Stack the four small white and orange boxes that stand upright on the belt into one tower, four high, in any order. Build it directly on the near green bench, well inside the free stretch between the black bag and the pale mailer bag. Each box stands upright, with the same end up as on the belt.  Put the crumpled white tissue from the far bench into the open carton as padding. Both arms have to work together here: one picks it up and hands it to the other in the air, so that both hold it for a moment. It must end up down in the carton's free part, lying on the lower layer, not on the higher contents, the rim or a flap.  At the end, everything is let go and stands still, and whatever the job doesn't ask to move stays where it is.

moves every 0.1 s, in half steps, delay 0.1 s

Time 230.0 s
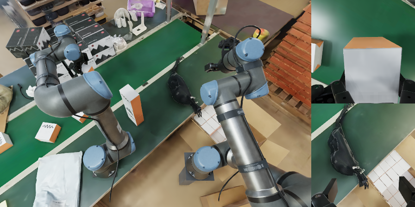C559 R577669394498588547600502500088 L385717439500600500534500594063

L592394432502530500490
L595400428500530500490
L598406425500530502490
L598410425500528502490
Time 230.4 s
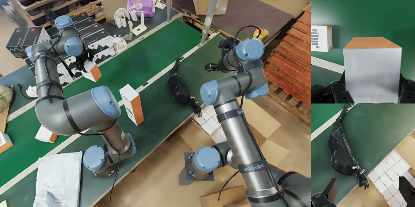C559 R577669394498588547600502500088 L402698426500600500551500586063

L600414424500528500490
L603416422498528500490
L605416421500528500490
L605418421500528500490
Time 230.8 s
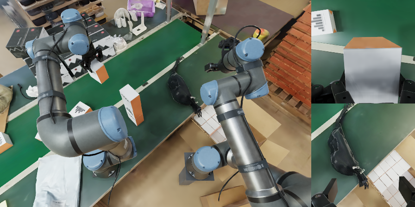C559 R577669394498588547600502500088 L421682412500600500565500576063

L605422419500524500490
L607426419500518500490
L610432416502508500490
L612436416
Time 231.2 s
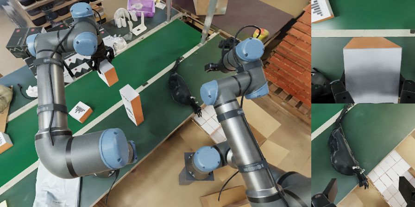C559 R577669394498588547600502500088 L440669397500600500574500567063

L614452413
L614466413
L591510431
L568544448
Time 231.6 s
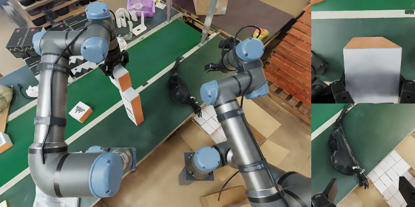C559 R577669394498588547600502500088 L461662381500600501574500567063

L534560476
L514550491
L500530502
L500518500
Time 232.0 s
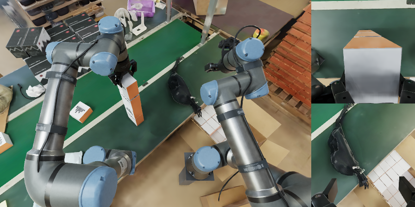C559 R577669394498588547600502500088 L465672378500600500574500567063

L500508502
L500508502
L500504502
hold
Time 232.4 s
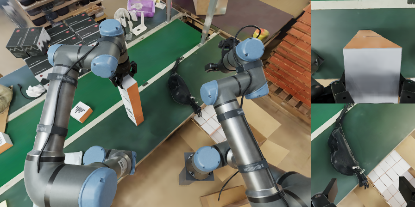C559 R577669394498588547600502500088 L465673378500600501574499567063

hold
hold
L500502500498500500525
L500500500498500500525
L500500500500500500525
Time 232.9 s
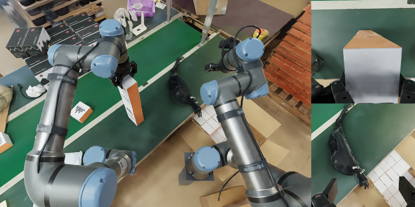C559 R577669394498588547600502500088 L465673378500600500574500567071

L500498502500500500516
L500478502
L500458500
L490422502
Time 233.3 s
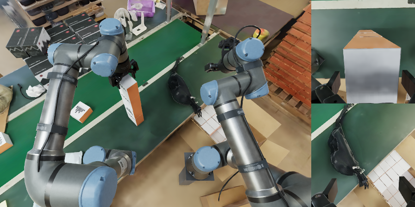C559 R577669394498588547600502500088 L465670378500600500574500567088

L480402504
L436418514
L400452520
L364500526
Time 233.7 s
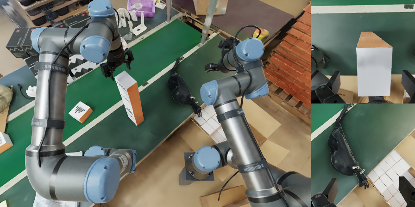C559 R577669394498588547600502500088 L455656380500600500574500567088

L359518527
L353542529504506501500
L355550530506512501500
L359560529511526502500
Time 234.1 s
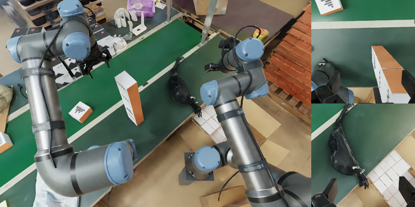C559 R577669394498588547600502500088 L429662385500600502576499565088

L361562529513532501500
L363566528517542502500
L363568528519544502500
L365570528519546502500
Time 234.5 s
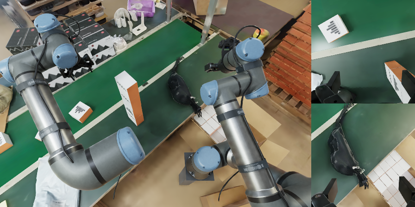C559 R577669394498588547600502500088 L403674391500599511589495544088

L365570528519546502500
L365572530519546502500
L365574530519546502500
L365574528519546502500
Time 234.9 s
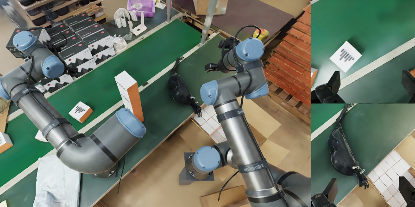C559 R577669394498588547600502500088 L378687396504597523598492516088

L367574528517546502500
L367574528519546502500
L365572528519546502500
L365572528519546502500
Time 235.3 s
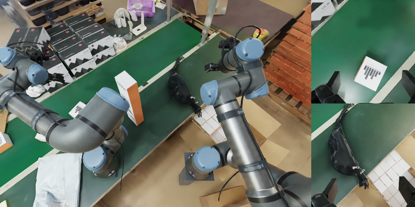C559 R577669394498588547600502500088 L354701401511594532599493485088

L363570528519546502500
L365572528519546502500
L363570528519546502500
L363570530519546502500
